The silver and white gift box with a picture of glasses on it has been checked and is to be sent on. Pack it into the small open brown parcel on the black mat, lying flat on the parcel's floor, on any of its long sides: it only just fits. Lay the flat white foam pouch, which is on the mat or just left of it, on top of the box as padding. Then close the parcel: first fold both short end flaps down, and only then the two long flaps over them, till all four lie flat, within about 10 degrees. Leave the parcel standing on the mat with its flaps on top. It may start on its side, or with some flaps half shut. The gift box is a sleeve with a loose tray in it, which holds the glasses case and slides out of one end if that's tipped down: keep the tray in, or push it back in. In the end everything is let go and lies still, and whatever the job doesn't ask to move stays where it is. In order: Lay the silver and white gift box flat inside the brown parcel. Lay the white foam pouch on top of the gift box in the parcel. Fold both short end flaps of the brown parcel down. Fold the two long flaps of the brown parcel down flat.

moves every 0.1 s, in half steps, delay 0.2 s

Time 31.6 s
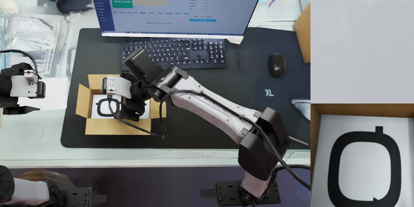C570 R472681315433574497498502600093 L418666317540590517501519402088

R524450498501500491500 L564482500501494491490
R538438499501500498460 L563482499500490488490
R553434500501500503460 L569484500498490487490
R569424500500502504460 L584486502496492486490
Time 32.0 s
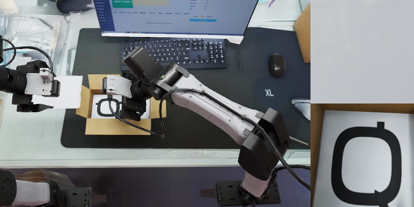C570 R473679315436577497497502600084 L429664318543589517497520402088

R559420494500500507460 L567492499495492488490
R567424483502498513460 L564492500496490486490
R578438476499496513474 L568490502498490487490
R592450477498498515492 L583486504498492487490
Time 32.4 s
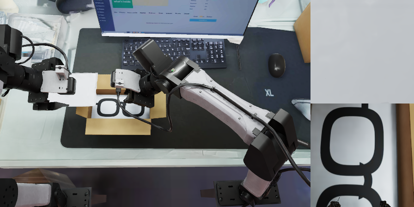C570 R480676318437577499500501600017 L441661319547587517498520402088

R569446484500498516500 L565488503498492487490
R566444482502496520500 L562488505498490487490
R565442480504494521500 L567484508499490486490
R580446481504494521500 L583480508501492487490
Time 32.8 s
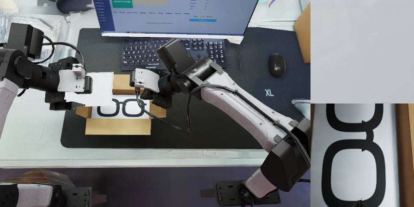C570 R492676318435576499502503600000 L453660318551585516498519402088

R559440485505494519500 L567482508500492488490
R561448482504494521500 L562490513501490487490
R568460474501492522500 L565500519502488485490
R579470474500494521500 L571506520503490483490
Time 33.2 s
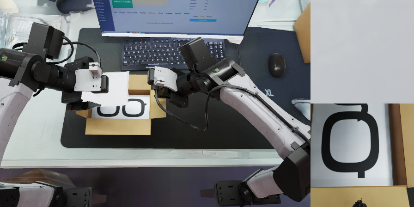C570 R503674319431573501503502600000 L464658317554583514499518402088

R558490476503494518500 L561536514501492482490
R532514472503492515500 L544556516501492482490
R511516472504490514500 L529554517503492483490
R501520487508492514500 L524538518508494486490
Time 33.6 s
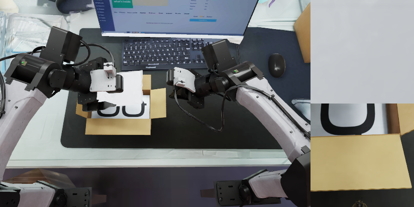C570 R514678318428570500504504600000 L474662318559580515502517401088

R493522500510496515500 L519526520512496486490
R492520502510496515500 L514518515510498490490
R492500507508498514500 L509524512508498491490
R491480508506498513500 L507532511507498492490
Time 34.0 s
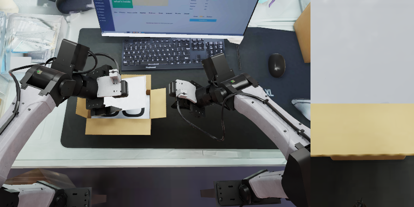C570 R516688314428569498502505600000 L476672318561578515505515401088

R492472507505498512500 L505528507506498494490
R493472500501498510500 L502512508506498494490
R494474499501498510500 L499496502507498495490
R495476497499498509500 L494496490506498494490
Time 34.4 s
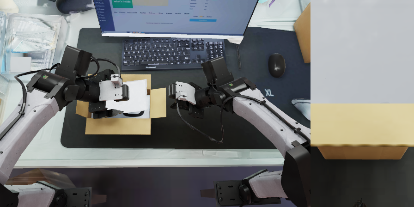C570 R515690316427568500501501600000 L476677318562577515505516401088

R496476495499498509500 L490496481506498494490
R496476495498498508500 L488496477505498496490
R497476494498498508500 L490496485505498496490
R497476494498498508500 L494498494
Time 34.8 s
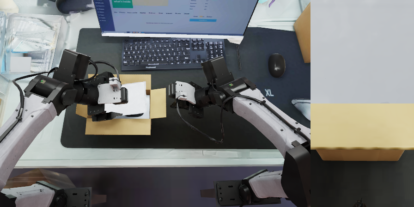C570 R515690316427568501501501600000 L476676316562576516505517402088

R497476494498498508500 L497504498
R497476494498498508500 L496512500490500497490
R497476494498498508500 L495518501482504499490
R498478496498498508500 L495518501482504499490
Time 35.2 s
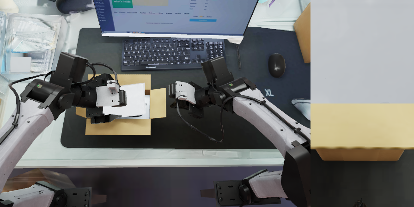C570 R515690316426568501501501600000 L475675315563576518505519402088

R499480497499498506500 L493522505478504499490
R501482498 L492520502478506499490
R499484497 L493514505480506498490
R501486498 L493516505478506499490
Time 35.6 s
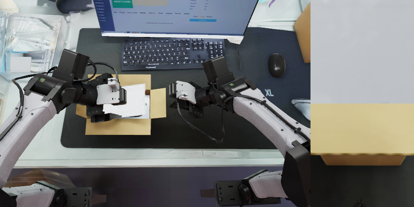C570 R515689316425566499501502600000 L475677315564576511503512401088

R501486498 L492518502473508498490
R501486498 L490516501475506499490
R501486498 L490514497479504500490
R501486498 L491510495488502500490
